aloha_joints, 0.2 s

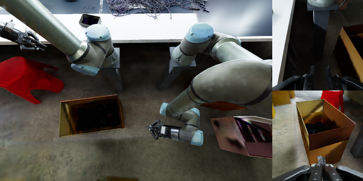R joints -111 -34 117 -183 -141 -102, -462 -2 497, 19 76 -62, 97 -24 1, 0. L joints 159 -64 102 -89 -100 -11, 58 667 675, -7 -65 -76, -99 11 0, 24. Camera -445 103 1296, 30 -4 -95, -4 -100 3
[2.778, -1.122, 1.784, -1.556, -1.740, -0.187, 0.28, -1.942, -0.586, 2.034, -3.193, -2.459, -1.772, 0.00]

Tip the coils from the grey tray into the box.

[2.641, -1.206, 1.796, -1.511, -1.801, -0.259, 0.27, -1.930, -0.600, 2.039, -3.167, -2.469, -1.745, 0.00]
